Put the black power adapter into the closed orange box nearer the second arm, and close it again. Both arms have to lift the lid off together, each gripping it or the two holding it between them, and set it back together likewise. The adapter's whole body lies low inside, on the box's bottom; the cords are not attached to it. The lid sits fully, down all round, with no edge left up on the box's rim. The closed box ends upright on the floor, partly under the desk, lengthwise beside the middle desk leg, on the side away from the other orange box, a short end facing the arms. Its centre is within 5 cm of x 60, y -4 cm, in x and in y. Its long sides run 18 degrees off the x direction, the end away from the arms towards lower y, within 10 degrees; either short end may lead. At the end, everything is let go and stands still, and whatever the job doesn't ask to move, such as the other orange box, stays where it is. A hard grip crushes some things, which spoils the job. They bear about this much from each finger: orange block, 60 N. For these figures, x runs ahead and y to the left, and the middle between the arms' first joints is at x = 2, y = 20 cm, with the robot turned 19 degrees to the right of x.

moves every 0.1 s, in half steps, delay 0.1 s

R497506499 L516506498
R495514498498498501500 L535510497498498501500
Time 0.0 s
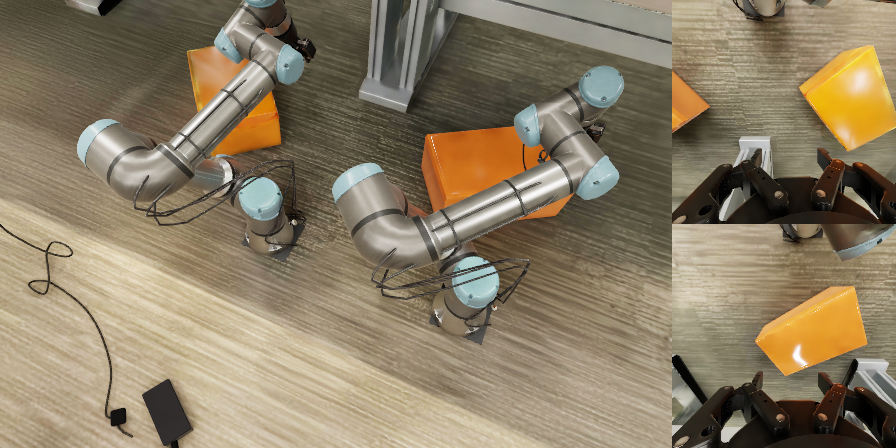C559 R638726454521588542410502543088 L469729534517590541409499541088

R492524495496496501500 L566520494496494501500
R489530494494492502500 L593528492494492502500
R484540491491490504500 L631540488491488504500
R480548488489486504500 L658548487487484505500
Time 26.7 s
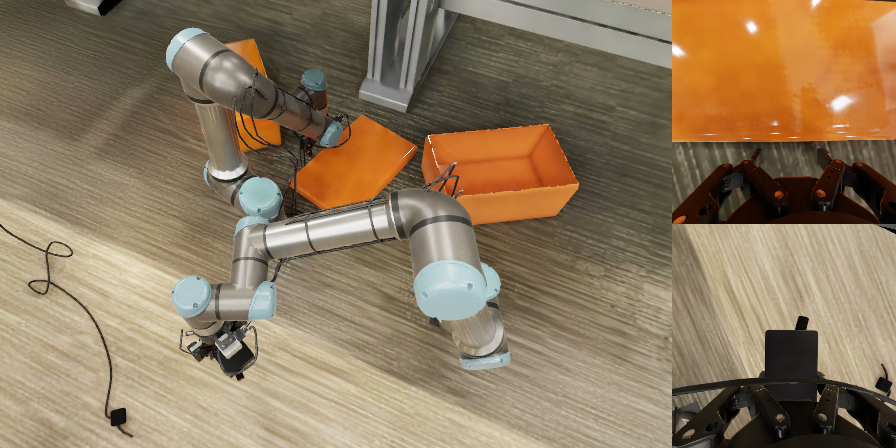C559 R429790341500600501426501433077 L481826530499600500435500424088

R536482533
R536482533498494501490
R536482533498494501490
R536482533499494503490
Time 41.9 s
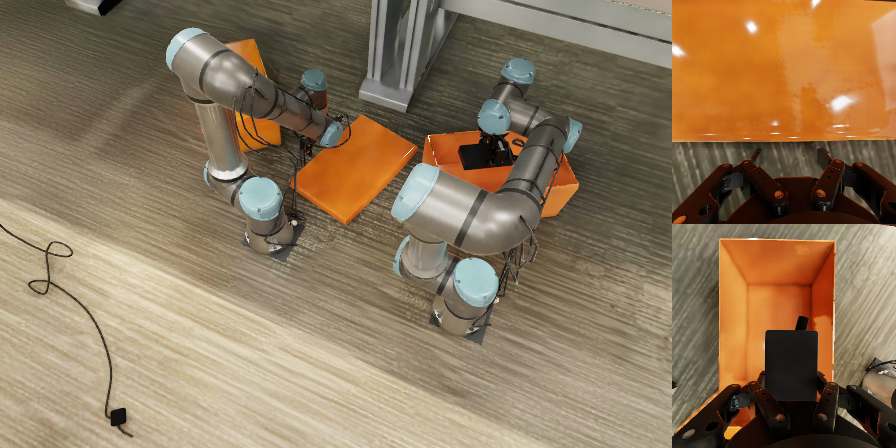C559 R608773475500600499511499401077 L481826530499600500435500424088

R542494520
R539494519
R535494519
R532494518
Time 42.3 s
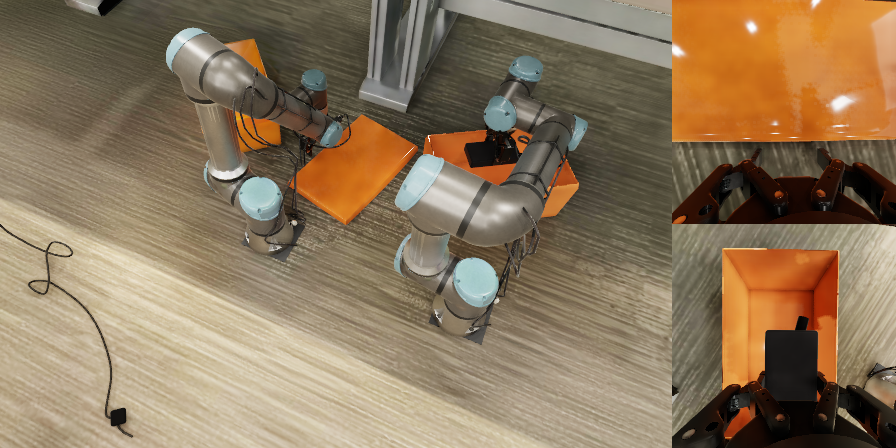C559 R612774478500600499511499401077 L481826530499600500435500424088

R530494516
R529494515
R527494513
R524494512
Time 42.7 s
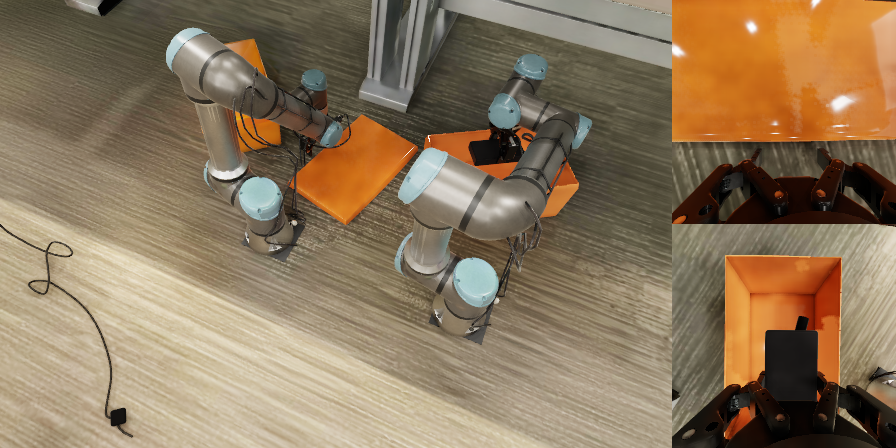C559 R616774480500600499511499401077 L481826530499600500435500424088

R521494511
R519494510
R518492508
R516492507
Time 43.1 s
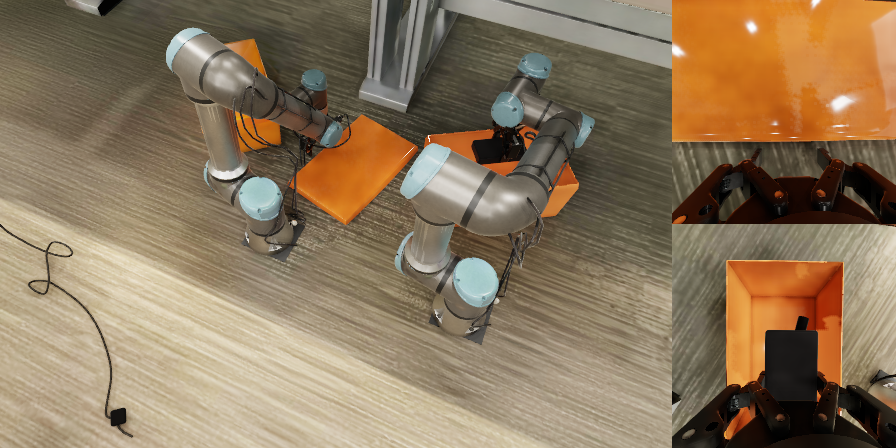C559 R618774481500600499511499401077 L481826530499600500435500424088

R513492506
R513492506
R511492506
R511492506
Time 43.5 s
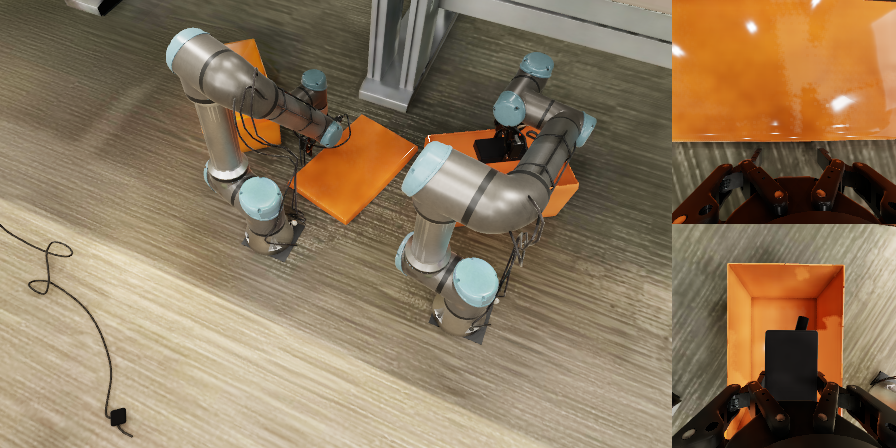C559 R620774481500600499511499401077 L481826530499600500435500424088

R511492506
R511494506
R510494505
R510494505
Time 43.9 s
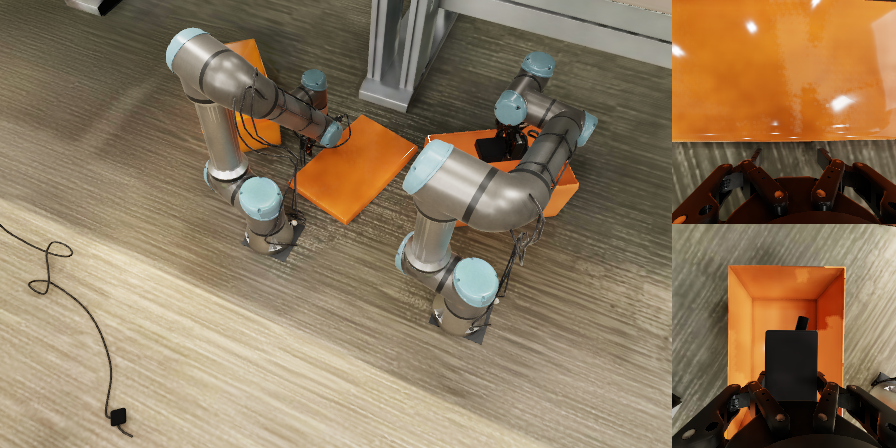C559 R621774482500600499511499401077 L481826530499600500435500424088

R510492505
R510492505
R510492505
R510492505
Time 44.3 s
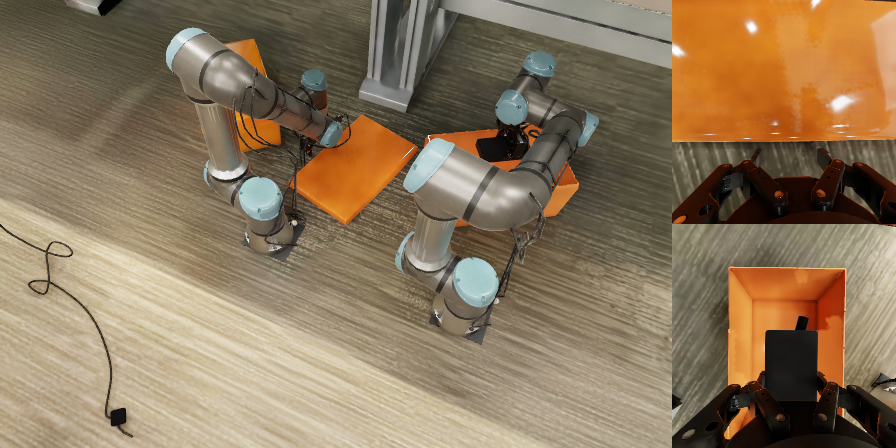C559 R621774482500600499511499401077 L481826530499600500435500424088

R511492506
R508492505
R506492504
R506492504
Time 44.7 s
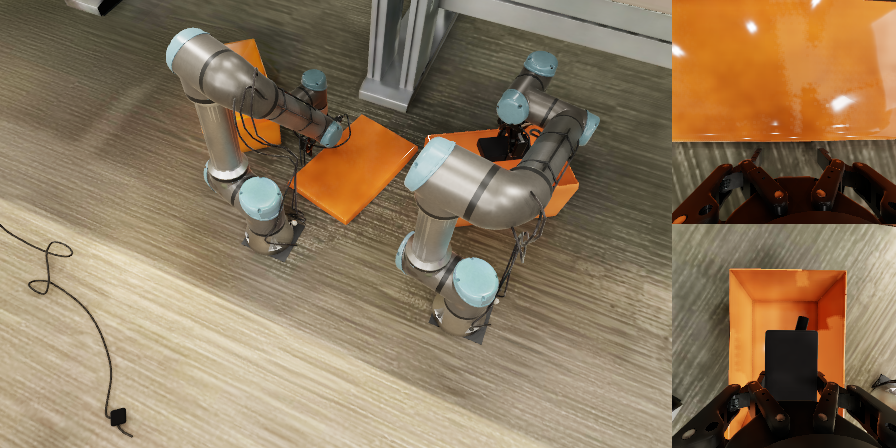C559 R622774483500600499511499401077 L481826530499600500435500424088

R505492502
R503494503
R503496501
hold
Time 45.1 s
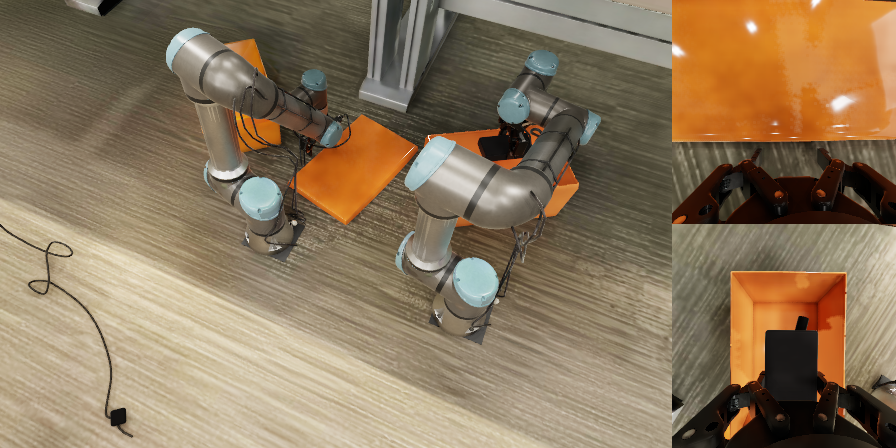C559 R623774483500600499511499401077 L481826530499600500435500424088

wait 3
R497516499
R497534499
R497564499
R497590499
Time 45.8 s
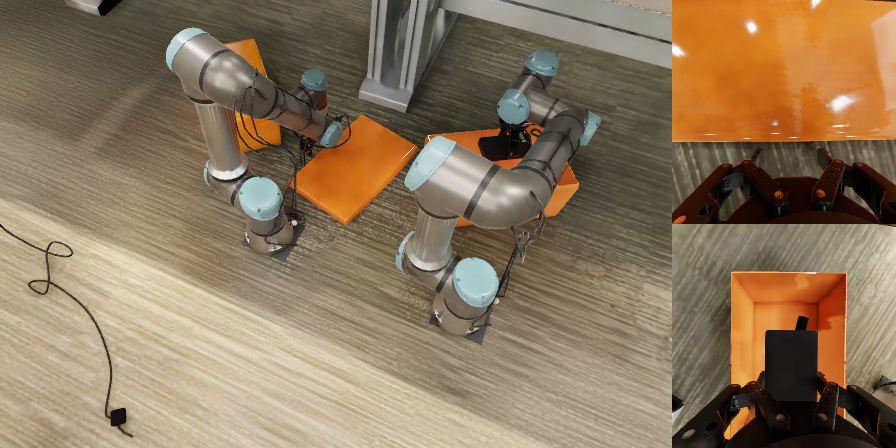C559 R623775483501600500511500401077 L481826530499600500435500424088

R497620499501500502490
R497644499
R496664500
R497678499
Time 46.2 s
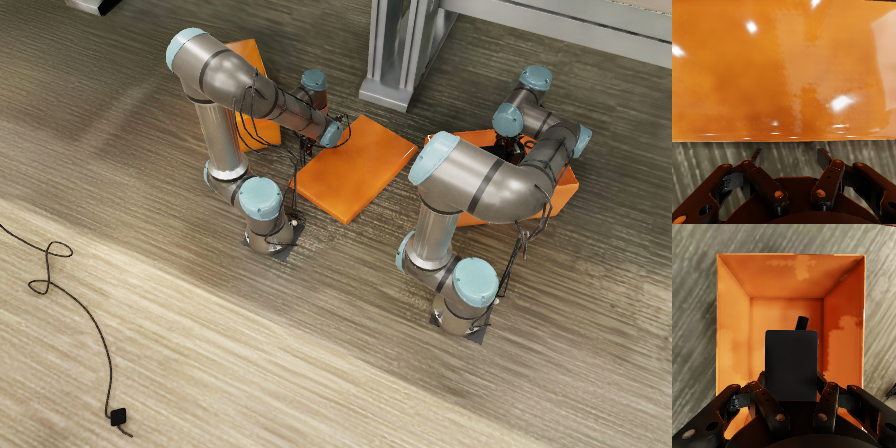C559 R623787483500600500511500401077 L481826530499600500435500424088

R496676500
R497670497
R497648497
R495630498
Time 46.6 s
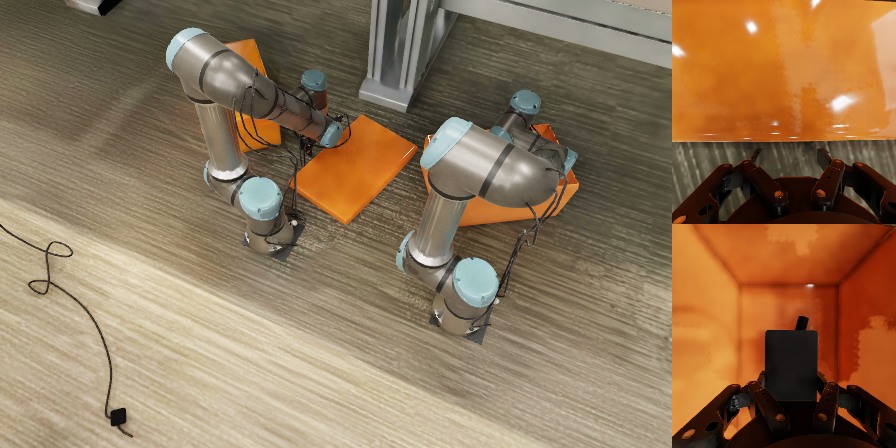C559 R623808484500600500511500401077 L481826530499600500435500424088

R495602498
R495582498
R497556497
R497536497
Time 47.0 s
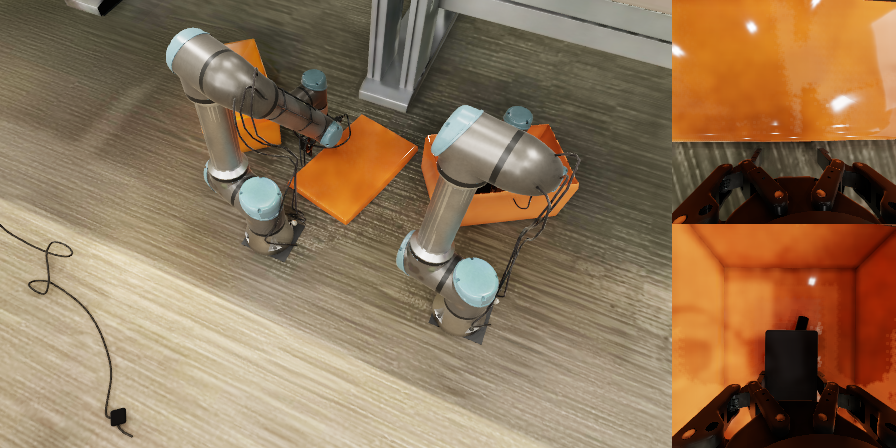C559 R623821484500600500511500401077 L481826530499600500435500424088

R497520497
R497512497
R497508497
R497504499
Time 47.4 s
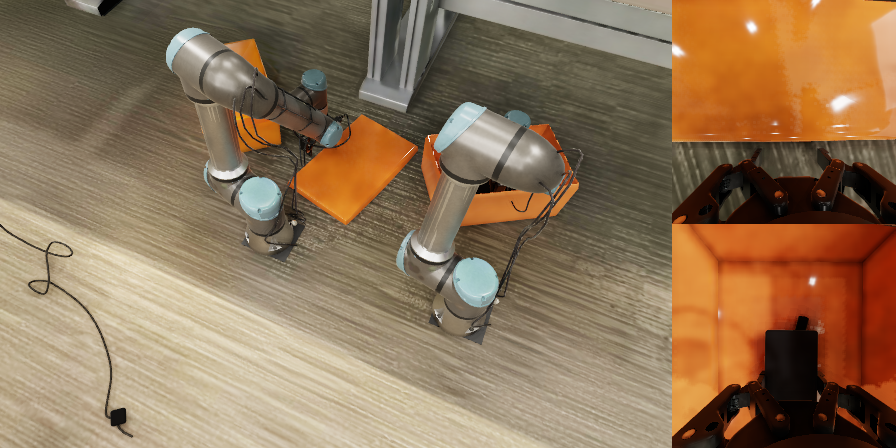C559 R623824483500600500511500401077 L481826530499600500435500424088

hold
hold
hold
R500498500500500500514
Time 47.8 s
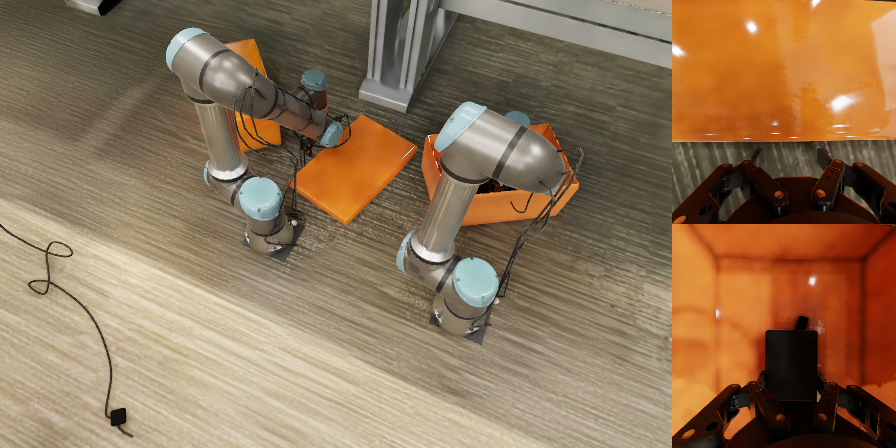C559 R623824483500600500511500401077 L481826530499600500435500424088

R500498500500500500512
R500498500500500500512
R500498500500500500512
R500480500500500500512
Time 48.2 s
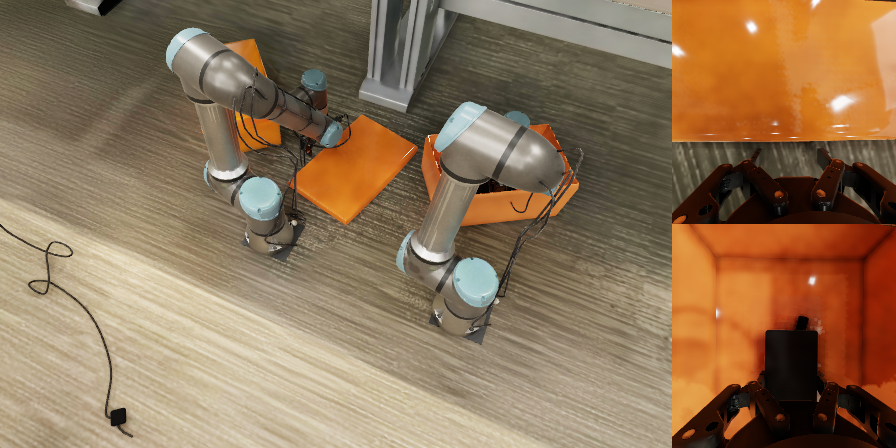C559 R622824483500600500511500401082 L481826530499600500435500424088

R501464502
R503430501
R503402501
R503362501
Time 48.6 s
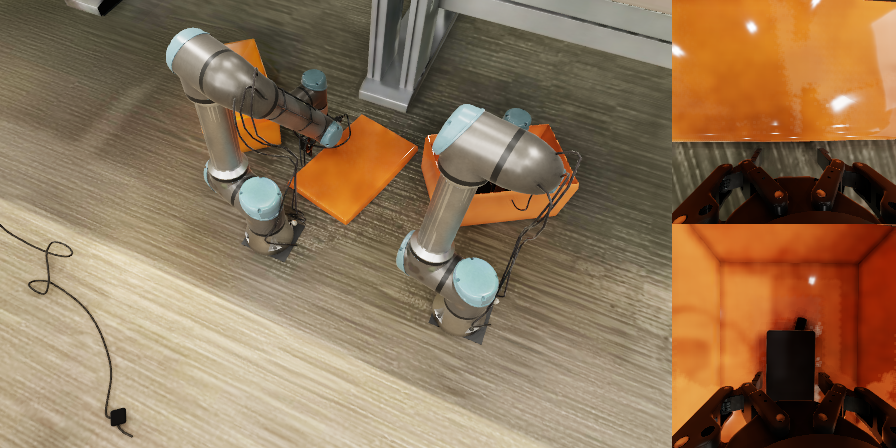C559 R622820483499600500511500401088 L481826530499600500435500424088

R502332499
R500306500
R497288499
R478298498500504500500
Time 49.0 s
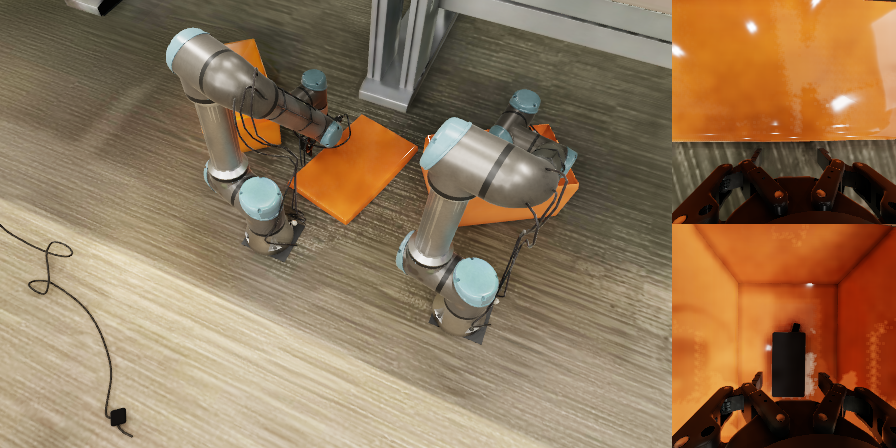C559 R623802483499600500511500401088 L481826530499600500435500424088

R460312496500508500500
R421348496500518500500
R391378495500524500500
R350418494500536500500
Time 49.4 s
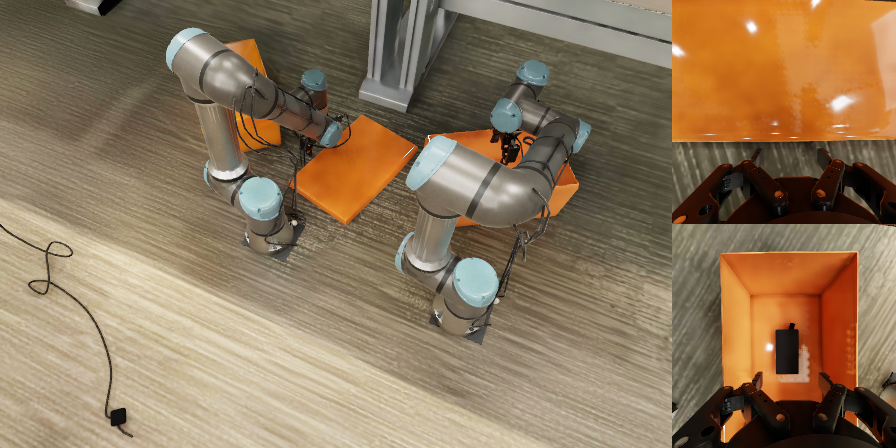C559 R618779483499600500508500400088 L481826530499600500435500424088

R317448493500546500500
R292472494500556500500
R277486494500562500500
R267494491500568500500
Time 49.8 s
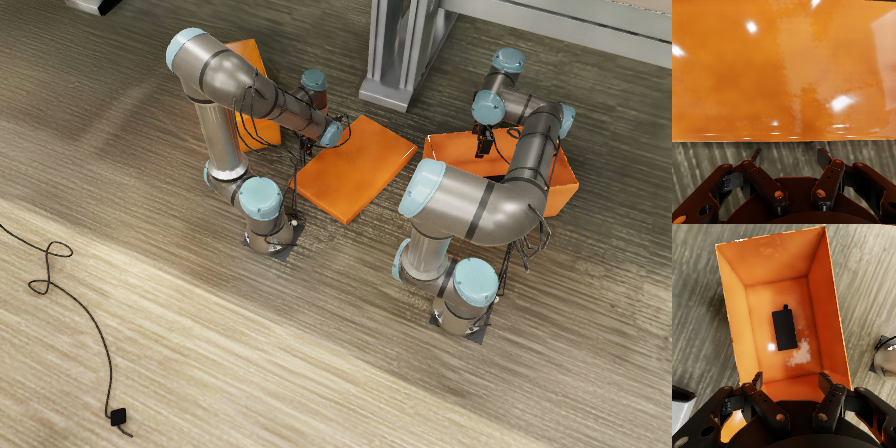C559 R598771483500600500490500400088 L481826530499600500435500424088

R262498489500570500500
R265500490500568500500
R268502488500566500500
R291514492500558500500
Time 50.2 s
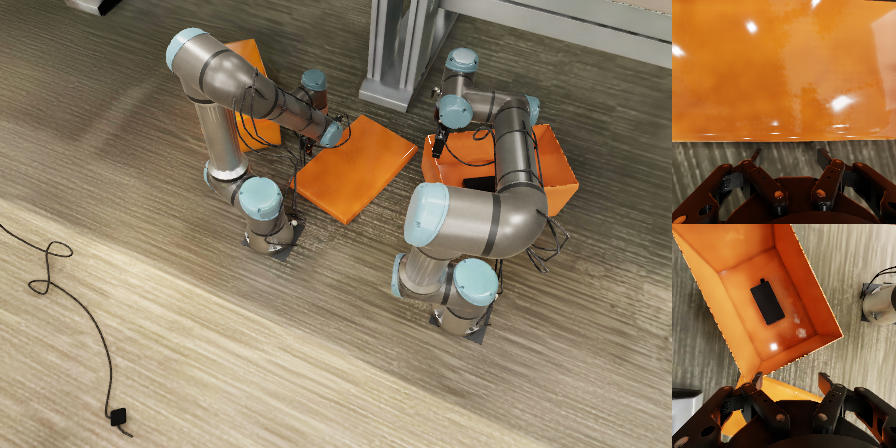C559 R570771482500600500463500407088 L481826530499600500435500424088

R314526495500550500500
R352558495500542500500
R385586497500534500500
R424630497500526500500
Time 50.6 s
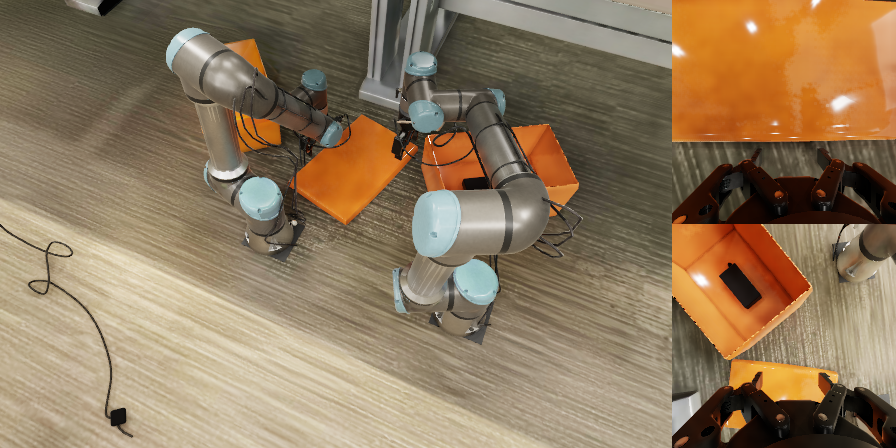C559 R547774481499600500443500418088 L481826530499600500435500424088

R454666496500518500500
R475688497500510500500
R489700498
R495686498
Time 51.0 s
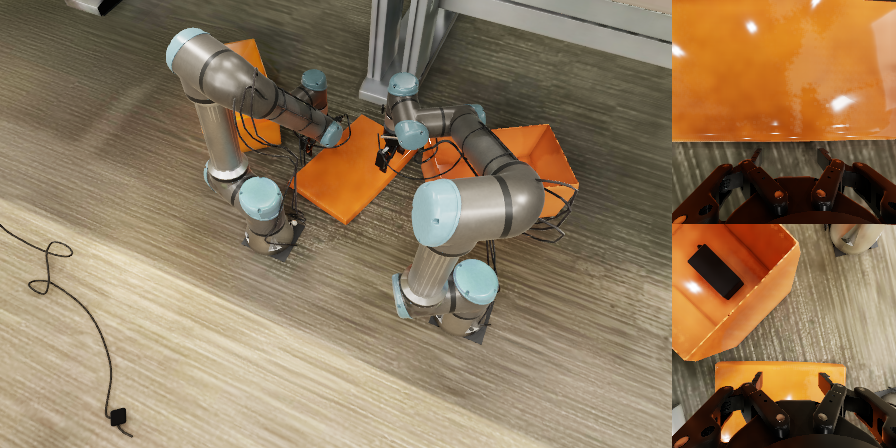C559 R540791482499600500436500423088 L481826530499600500435500424088

R497670497
R499636496
R500606496
R500570496
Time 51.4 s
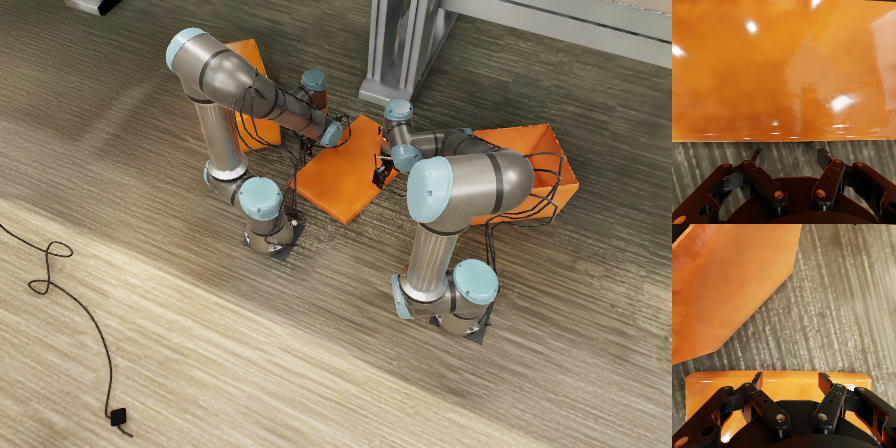C559 R539811482499600501436500423088 L481826530499600500435500424088

R501544497
R501526497
R501514497
R499508498
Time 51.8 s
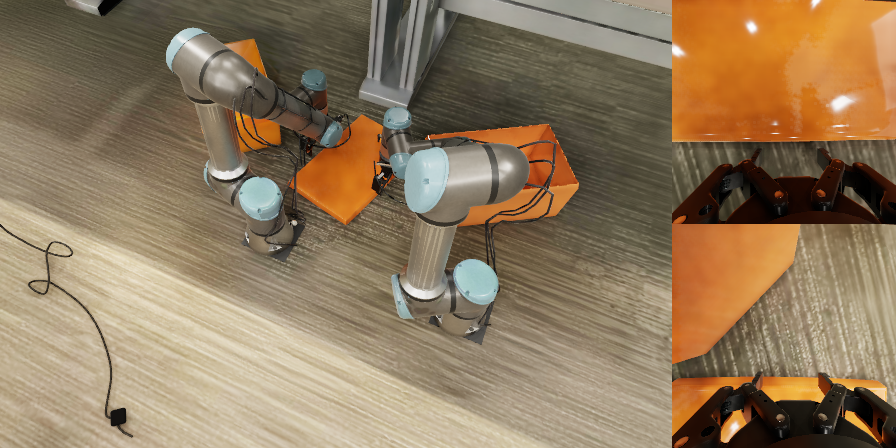C559 R539818481499600501436500423088 L481826530499600500435500424088

R499506498
R499504498
hold
hold
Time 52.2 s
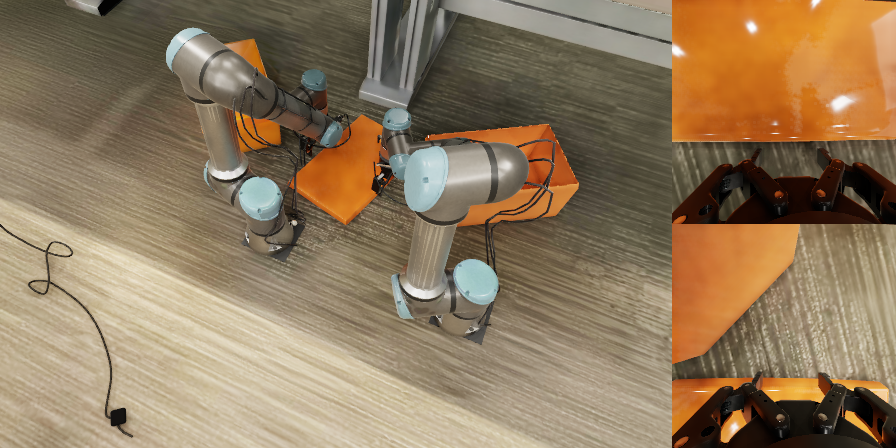C559 R539818481499600500436500423088 L481826530499600500435500424088

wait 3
R501506502
R501514502
R501516502
R501522502
R499526503
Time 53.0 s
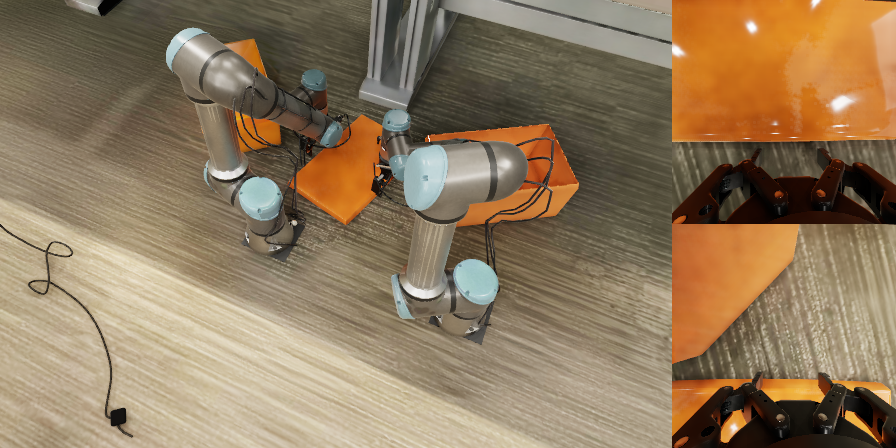C559 R539820481499600500436500423088 L481826530499600500435500424088

R499522503
R499524503
R499526503
R501520502
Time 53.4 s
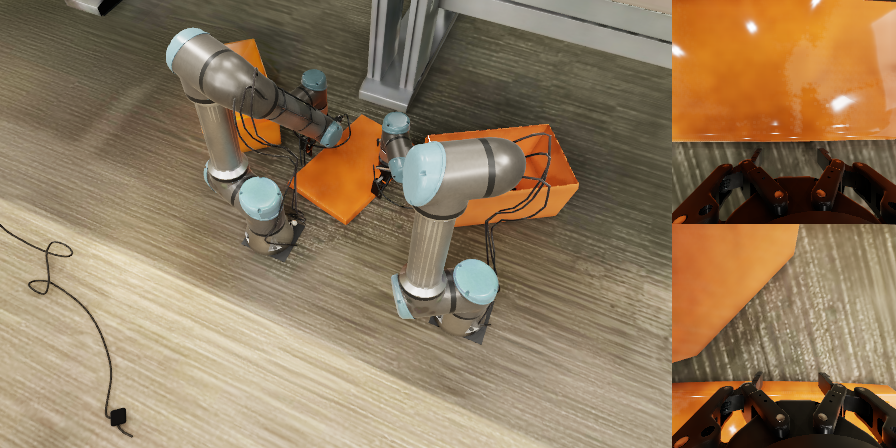C559 R539823481499600500436500423088 L481826530499600500435500424088

R499522503
R499524503
R495522504 L503502497
R492518507 L506506493
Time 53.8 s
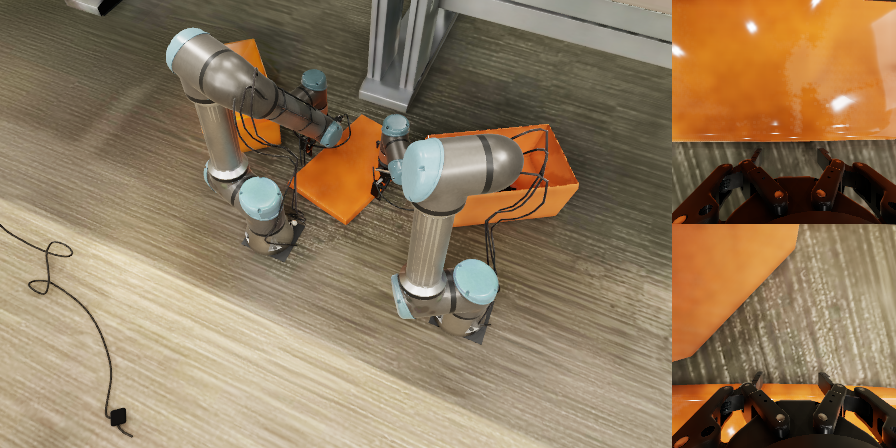C559 R539825482499600500436500423088 L481826530499600500435500424088

R488512509 L509506490
R489508511 L511506489
R491502510 L509504490
R493500509 L506502493
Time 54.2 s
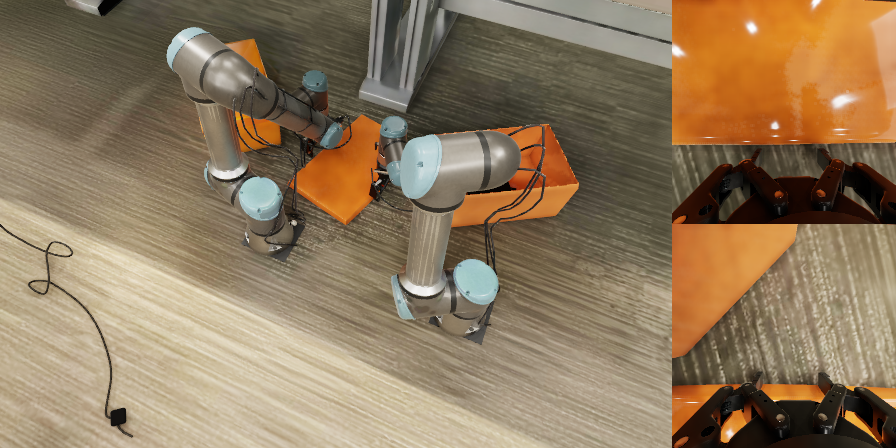C559 R538827482500600500436500423088 L482827529500600500435500424088

R496500506 L503502497
R498498505
R498498505
R498498505
R498498505
R498498505
R498498505 L501500497
R498498505 L503500497
R498486505 L503488497
R498474505 L503476497
R498450505 L503454497
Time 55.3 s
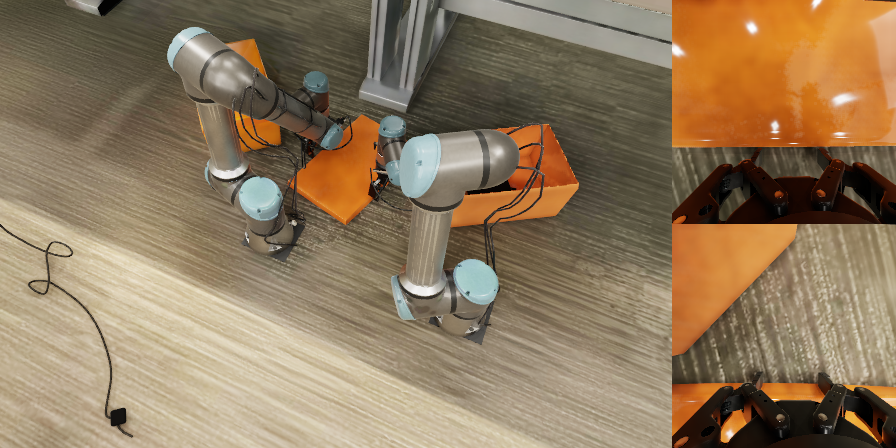C559 R537827482500600500436500423088 L483827529499600500436500424088

R497428508 L504434499
R497402508 L504408499
R497382508 L504388499
R497360508 L504366499
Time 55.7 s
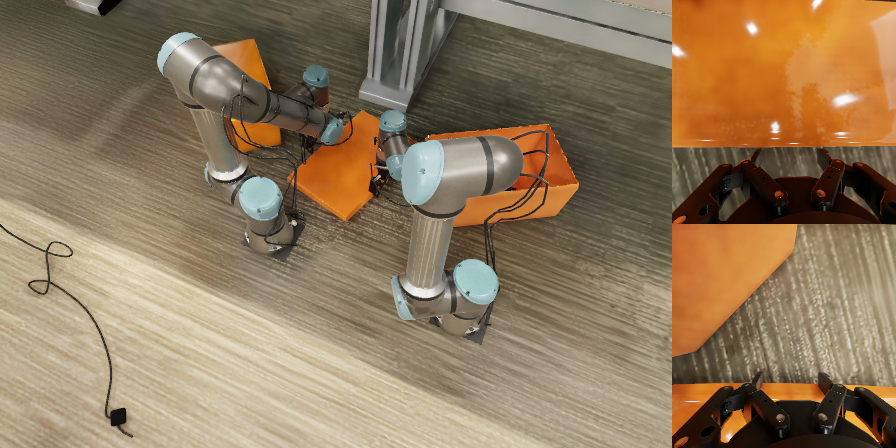C559 R537821482500600499436499423088 L483820529499600500436500424088

R497344508 L504350499
R497334508 L503338497
R497326508 L503332497
R504332505 L509338495
